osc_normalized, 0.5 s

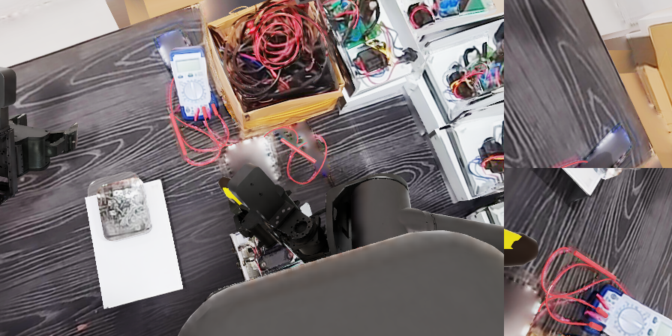R 305 8 119, 55 36 -75, 55 -83 0, 23. L 488 286 184, 55 -25 -79, -42 -91 0, 81. Camera 158 30 939, 23 -6 -97, -25 -97 0

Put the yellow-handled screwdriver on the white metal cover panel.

[-0.170, 0.285, 0.003, 0.005, 0.004, 0.235, 0.85, 0.000, 0.000, 0.000, 0.000, 0.000, 0.000, -0.49]
